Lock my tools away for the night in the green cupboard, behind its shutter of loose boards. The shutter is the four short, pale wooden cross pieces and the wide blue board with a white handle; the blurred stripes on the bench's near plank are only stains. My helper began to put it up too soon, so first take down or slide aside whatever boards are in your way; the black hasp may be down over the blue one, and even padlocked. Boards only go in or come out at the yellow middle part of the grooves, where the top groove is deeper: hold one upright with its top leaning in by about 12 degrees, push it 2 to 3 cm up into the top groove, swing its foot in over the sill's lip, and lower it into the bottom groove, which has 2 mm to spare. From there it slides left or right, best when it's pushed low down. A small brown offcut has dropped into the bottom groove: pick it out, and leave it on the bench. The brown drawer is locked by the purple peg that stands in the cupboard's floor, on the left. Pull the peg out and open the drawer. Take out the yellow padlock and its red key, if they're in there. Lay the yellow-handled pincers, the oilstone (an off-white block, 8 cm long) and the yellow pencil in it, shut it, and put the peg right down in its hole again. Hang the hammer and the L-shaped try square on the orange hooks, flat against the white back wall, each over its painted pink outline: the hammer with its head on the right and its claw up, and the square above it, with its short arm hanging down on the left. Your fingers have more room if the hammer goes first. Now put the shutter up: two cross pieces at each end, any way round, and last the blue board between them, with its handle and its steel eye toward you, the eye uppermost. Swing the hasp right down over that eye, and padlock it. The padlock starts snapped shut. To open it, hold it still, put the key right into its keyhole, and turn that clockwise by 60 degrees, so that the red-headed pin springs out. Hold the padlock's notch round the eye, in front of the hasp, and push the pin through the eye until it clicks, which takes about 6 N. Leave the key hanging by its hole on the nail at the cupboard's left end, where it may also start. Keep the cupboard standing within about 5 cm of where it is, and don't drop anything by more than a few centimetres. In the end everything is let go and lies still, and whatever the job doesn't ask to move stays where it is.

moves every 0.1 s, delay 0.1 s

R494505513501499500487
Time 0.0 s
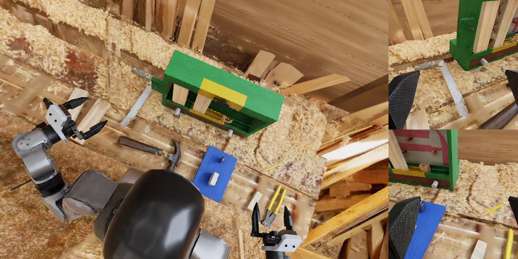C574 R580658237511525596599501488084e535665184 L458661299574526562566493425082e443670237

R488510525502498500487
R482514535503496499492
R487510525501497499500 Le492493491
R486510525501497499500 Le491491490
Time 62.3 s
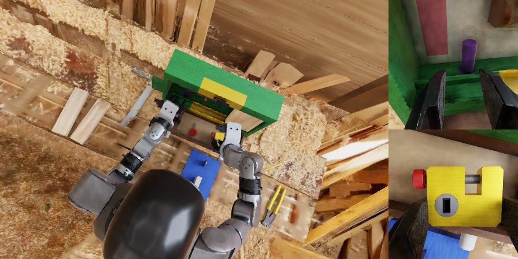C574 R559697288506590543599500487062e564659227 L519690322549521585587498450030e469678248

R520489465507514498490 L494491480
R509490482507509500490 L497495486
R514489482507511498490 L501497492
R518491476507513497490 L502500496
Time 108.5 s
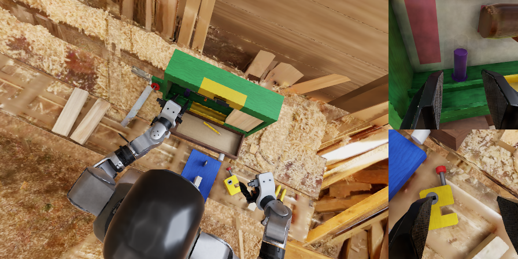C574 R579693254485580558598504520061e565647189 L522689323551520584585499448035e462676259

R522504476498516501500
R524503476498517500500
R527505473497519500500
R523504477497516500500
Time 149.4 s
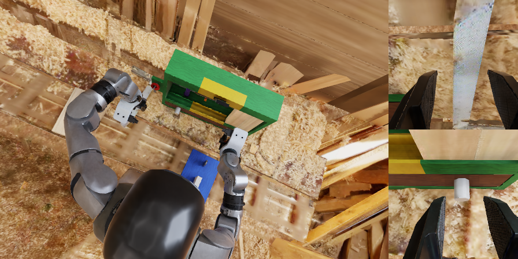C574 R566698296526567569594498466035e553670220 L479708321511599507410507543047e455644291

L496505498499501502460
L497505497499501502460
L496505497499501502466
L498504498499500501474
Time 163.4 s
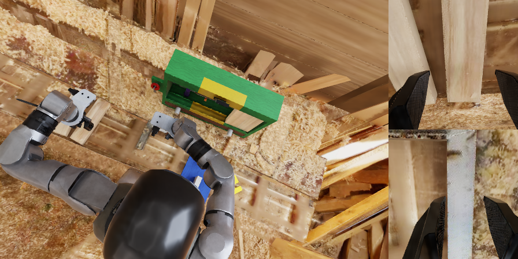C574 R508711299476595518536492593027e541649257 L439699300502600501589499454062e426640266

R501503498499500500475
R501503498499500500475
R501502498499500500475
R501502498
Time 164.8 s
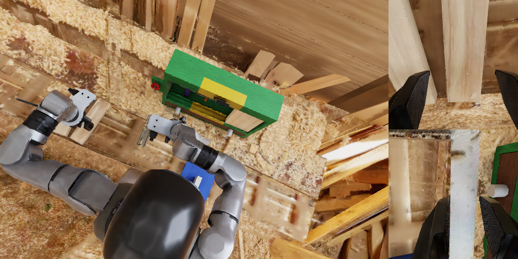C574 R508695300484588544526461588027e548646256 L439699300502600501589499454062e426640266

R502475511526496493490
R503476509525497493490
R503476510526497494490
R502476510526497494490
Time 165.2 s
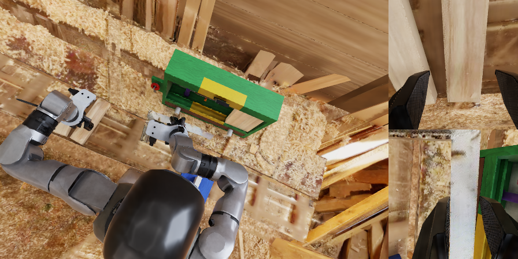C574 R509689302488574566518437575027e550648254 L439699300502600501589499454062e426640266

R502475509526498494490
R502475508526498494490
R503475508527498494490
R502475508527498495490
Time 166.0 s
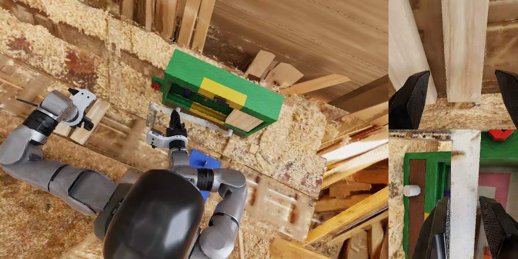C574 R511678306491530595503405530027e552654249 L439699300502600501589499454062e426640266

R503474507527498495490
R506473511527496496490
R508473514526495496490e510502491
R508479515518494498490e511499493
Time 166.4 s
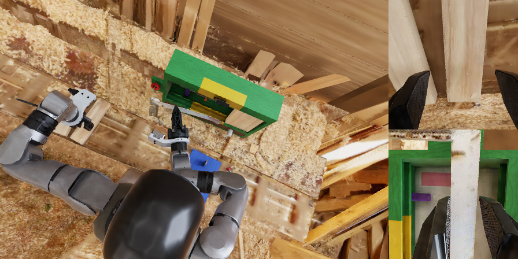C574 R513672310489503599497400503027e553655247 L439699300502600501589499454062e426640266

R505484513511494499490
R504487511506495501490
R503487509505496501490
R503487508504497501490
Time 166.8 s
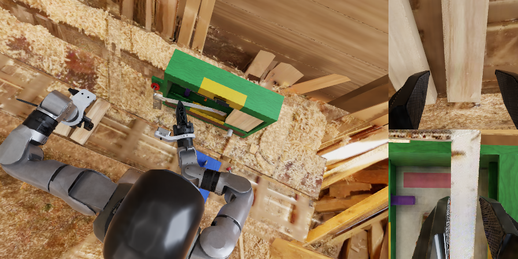C574 R514671313482497598496400496027e556654246 L439699300502600501589499454062e426640266

R504487508504498500490
R505489509504498500490
R505490509503498500490
R504490507503499501490
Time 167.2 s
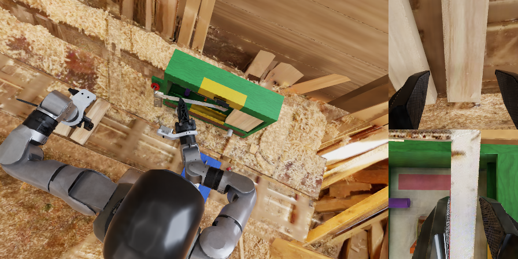C574 R515670315479496598496400495027e557653246 L439699300502600501589499454062e426640266

R503489504503500501490
R502490503503501501490
R502490503503501501490
R502490503504501501490
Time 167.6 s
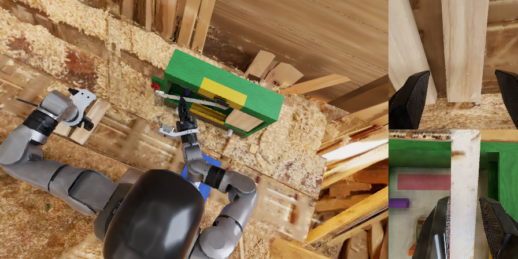C574 R515670315478496597496400495027e558652246 L439699300502600501589499454062e426640266

R501490502504500501490
R501492502503500500490
R500494501
R500496501
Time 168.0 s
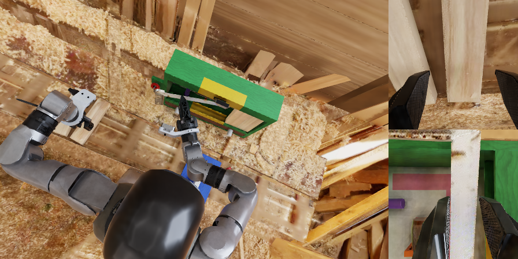C574 R516668316478494597496400493027e558652246 L439699300502600501589499454062e426640266

R500498500
hold
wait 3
R503499503499499500490
R506499505498498501490 L499501500
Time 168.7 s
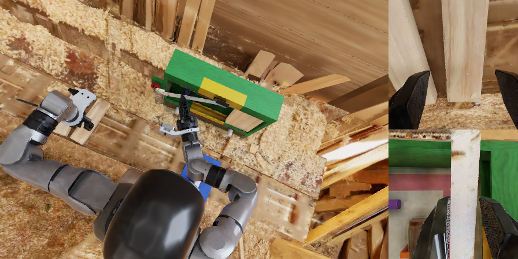C574 R516667316478493597496400492027e558651246 L439699300502600501589499454062e426640266

R508500507496497501490 L500500500
R509502508495498501490 Le500490503
R511502506496499501490 Le500488503
R513502503 L502501499
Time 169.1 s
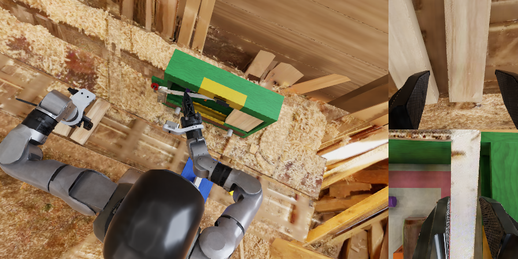C574 R518666318475496597497400495027e561649245 L439699301500600501589500454062e426639266

R515502501 L502503499
R515502500
R510502501
R505502501 Le501488504
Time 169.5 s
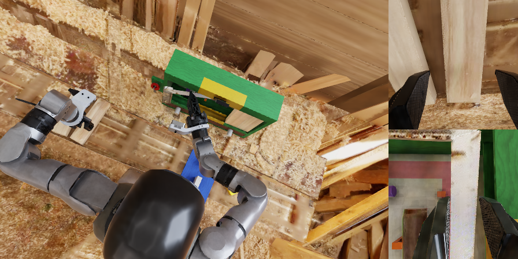C574 R523667318475497597497400496027e563648244 L439699300502600501589499454062e426637266

R505502505499505501490 Le501487504
R507501509500508501490
R511502512499511500490 L503501499
R512503512499512500490
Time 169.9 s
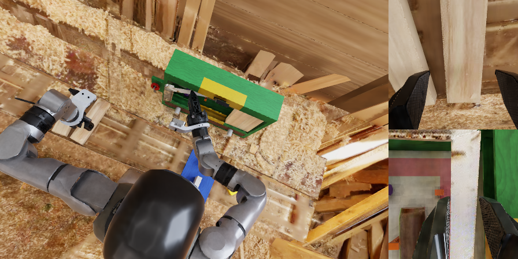C574 R523666320479495598497400495027e561648245 L440699300502600501589498454062e426635267

R513504512498512500490
R515504513498513500490
R516504516498515500490
R518503518498517500490 Le501493503
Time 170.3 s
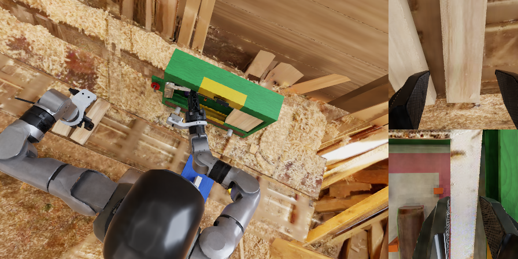C574 R523666322487495599498400494027e558650247 L440699300502600501589498454062e426634267

R519503520498518499490 Le501492503
R500500500500500500490
R500500500500500500490 L500500500
R495500492500494500490
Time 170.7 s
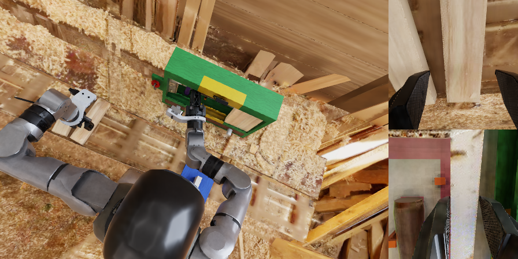C574 R526666326497495600497400495027e554652249 L440699300502600501589499454062e426633268

R502503498
R499504499
R499503499
R499503499
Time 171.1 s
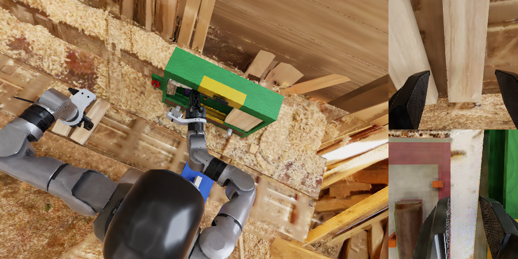C574 R525666324494495600497400494027e556651248 L439699301501600501589499454062e426632268

R499503499
R499503499
R499502499
R499502500
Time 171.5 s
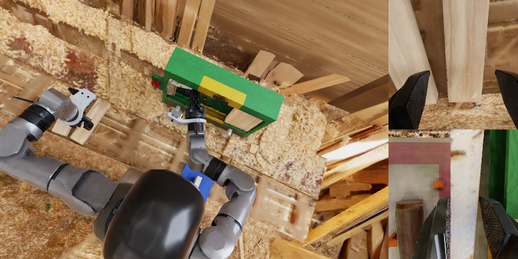C574 R525666324494495600497400495027e556651248 L439699300501600501589499454062e426632268

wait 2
R502502499
R505502497499501500490
R504501497
R506501497499501500490
R506501497498501500490
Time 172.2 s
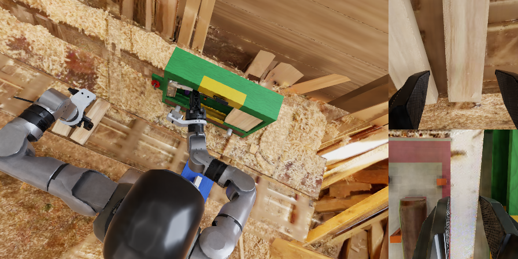C574 R525667323494496600497400496027e557651247 L439699300501600501589499454062e426632268

R506501497
R504501498
R502501500
R502501500
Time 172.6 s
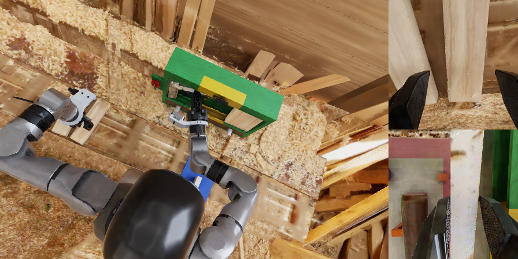C574 R527667323495497600497400497027e558651247 L439699300501600501589499454062e426632268

R503501500
R502500500
hold
hold
hold
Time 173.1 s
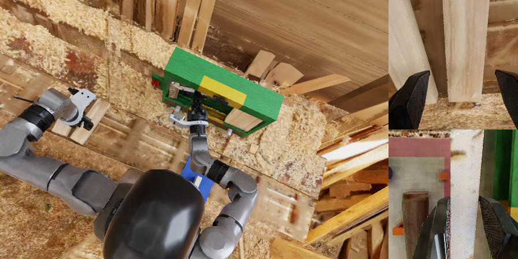C574 R527668323495498600497400498027e557651247 L439699300501600501589499454062e426632268

hold
R502499503500503500490
R504499507500506500490
R507499510500508500490
R507497511501508500490
R507497511501508500490
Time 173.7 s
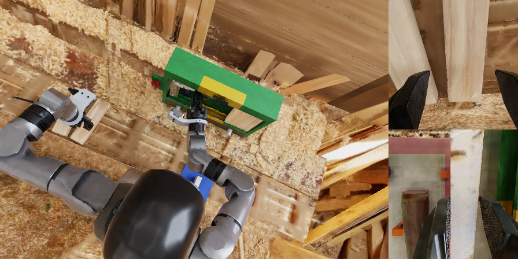C574 R528668325502498600497400498027e555652249 L439699300501600501589499454062e426632268

R508497511500509500490
R506497510500509500490
R505497510500509500490
R505498510501509500490
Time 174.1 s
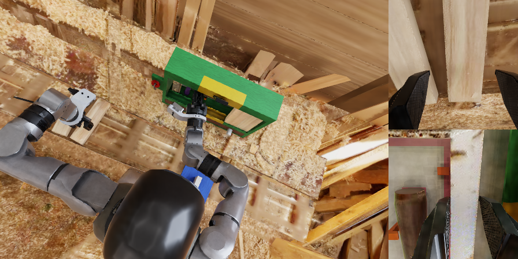C574 R530668328511499599497400499027e551652251 L439699300501600501589499454062e426632268

R504498510501508500490
R503498509501508500490
R504498509500507500490
R503498506500506500490
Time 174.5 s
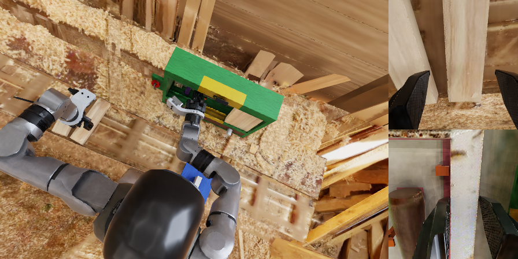C574 R531668331520499598498400499027e546653253 L439699300501600501589499454062e426632268

R501498506
R502498506
R501498506
R500497507
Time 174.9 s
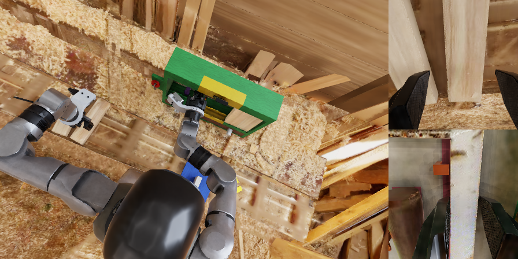C574 R532668333525499597498400500027e544653254 L439699300501600501589499454062e426632268

R499497505
R499497504
R497497503
R497497503
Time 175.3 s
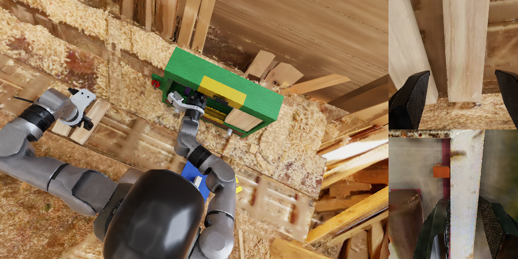C574 R532668333525499597498400499026e543653254 L439699300501600501589499454062e426632268

R497497502
R497497502
R496497502
R495497503
R495497503
R496497502
R497497502
R496497502
R495497503
R495497503
R496497502
R497497502
R496497502
R495497502
R495499503499498500490
R495500503
R494502503
R494504503499499500490
R494505503
R495505503
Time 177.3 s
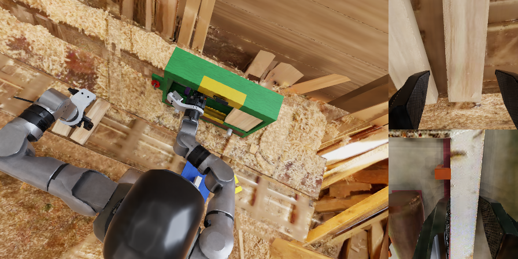C574 R532669333525500597498400500026e542653254 L439699300501600501589499454062e426632268

R500500500500500500490
R500500500500500500490
R496499499
hold
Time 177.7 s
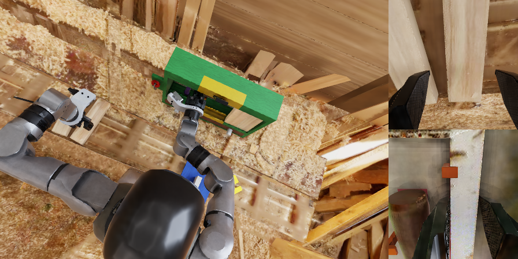C574 R532670333526500597499400500026e542653254 L439699300501600501589499454062e426632268

R497501500
R497501500
R498501500500498500490
R499500500500497499490
R498500501500495499490
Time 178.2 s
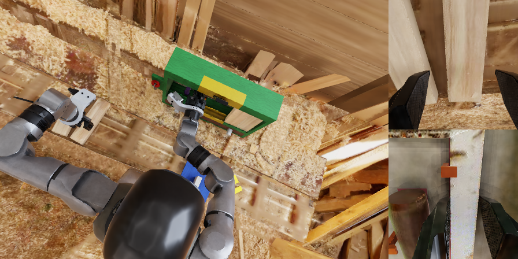C574 R532670333525500597499400500026e543653254 L439699300501600501589499454062e426632268

R497500501500495499490
R495500502500495500490
R494499502500495500490
R493499503500495500490
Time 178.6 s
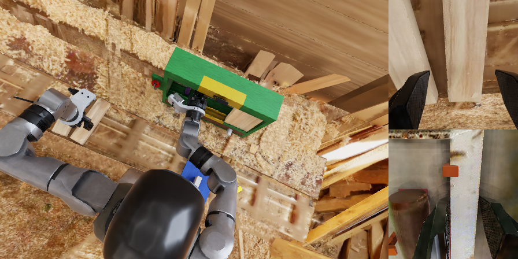C574 R532670333521500598498400500026e544653254 L439699300501600501589499454062e426632268

R492499503500494500490
R493499503500495500490
R495499502
R495499502
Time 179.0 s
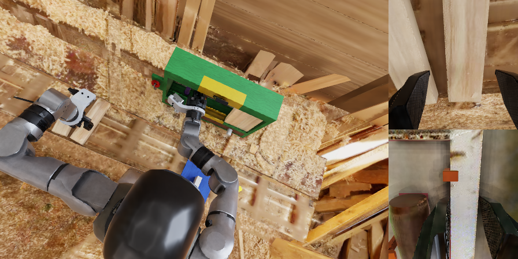C574 R531670334518500598498400500026e545653253 L439699300501600501589499454062e426632268

R496499502
R496499502
R496499502
R496500502
R496499502
R496499502
R496499502
R496499502
R496499502
R496499502
R496499502
R496499502
R495499502 L502508498498499501500
R494499503500496501490 L504515496497497501500
R494499503500495501490 L503520495496497501500
R492499504500494502490 L499521493496498501500
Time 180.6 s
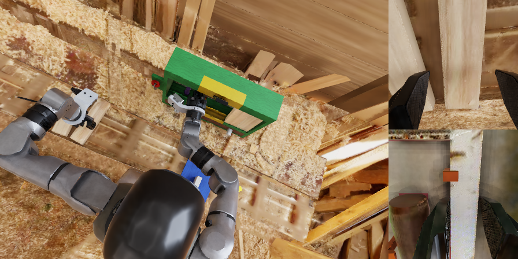C574 R531670334518499598498400499026e545653253 L441702300502600499590497456062e427635269

R492500503500495502514 L497517496
R493499503499496502510 L496514498
R494499503499497501508 L499511500
R499498501 L500511501
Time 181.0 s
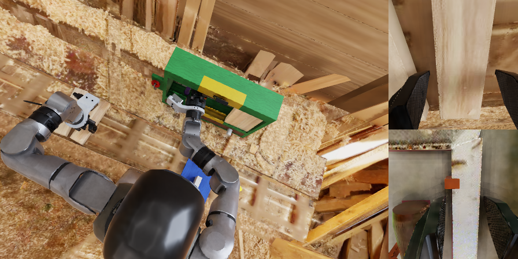C574 R530670334513500599499400500035e546652253 L440707300501600497590498456062e428639269

R499499495 L500507500
R499500488 L500504500
R496500483 L501501501501501500460
R499502481 L500501500500500500460
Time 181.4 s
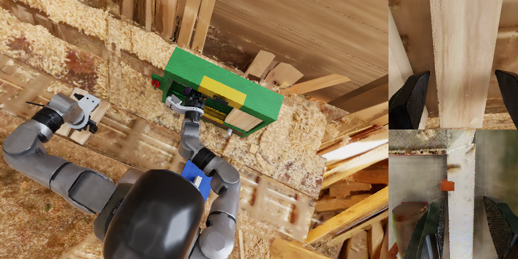C574 R529669332513500599500400500035e547653252 L440709300501600498590498456050e428640269

R497501473 L501501500500500500460
R495501464 L500501500500500500460
R495501472 L501501500500501500460
R496502471498499502500 L503487504500501500460
